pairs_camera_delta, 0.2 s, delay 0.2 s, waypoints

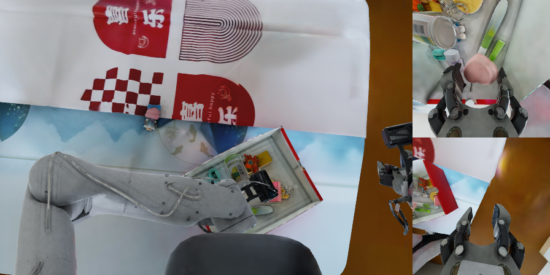R 401 56 1104, -11 -31 94, 98 -21 4, 46. L 51 184 1212, 3 18 98, 47 86 -18, 74. Camera 1287, 0 -19 -98

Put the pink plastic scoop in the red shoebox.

R: position x=+0 y=+0 z=+0 rotation rx=+0.0 ry=+0.0 rz=-0.1 grip=-1 | L: position x=+0 y=-2 z=+2 rotation rx=+0.3 ry=-0.2 rz=+0.1 grip=+12
